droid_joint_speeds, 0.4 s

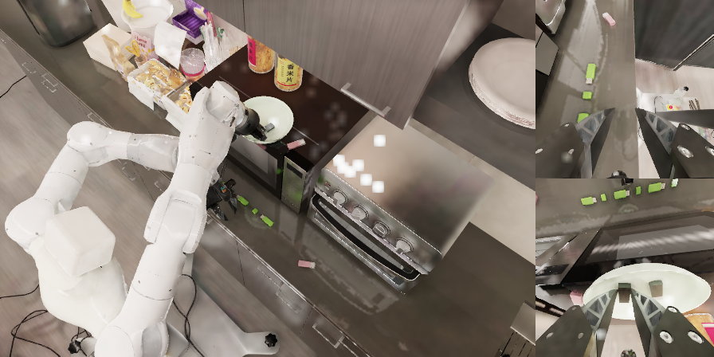R joints 39 -103 -54 -36 25 -44 58, 632 21 316, 54 -7 -84, 12 99 0, 18. L joints 4 -54 3 -90 -46 42 -48, 440 -12 55, 2 -49 -87, -100 -3 0, 32. Camera 123 -486 1242, 37 35 -86, 69 -72 0

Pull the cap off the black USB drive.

[0.07, 0.03, 0.22, 0.11, 0.04, -0.11, 0.29, 1.00, 0.00, 0.00, 0.00, 0.00, 0.00, 0.00, 0.00, 0.57]
